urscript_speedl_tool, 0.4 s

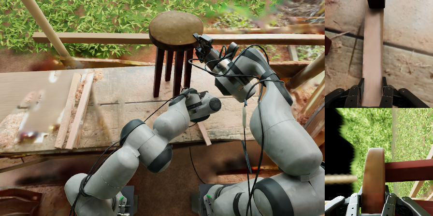R 155 666 640, -53 2 85, -2 100 -3, 42. L 235 1187 518, -11 94 32, 95 1 30, 37. Camera 1206, 1 91 41, 100 -1 0

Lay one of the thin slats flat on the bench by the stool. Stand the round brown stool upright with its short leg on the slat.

speedl(in_tool([-0.004, 0.001, -0.013, 0.02, -0.02, -0.01]), a=5) # right
rq_move(247) # right
speedl(in_tool([0.000, 0.000, 0.000, 0.00, 0.00, 0.00]), a=5) # left
rq_move(255) # left
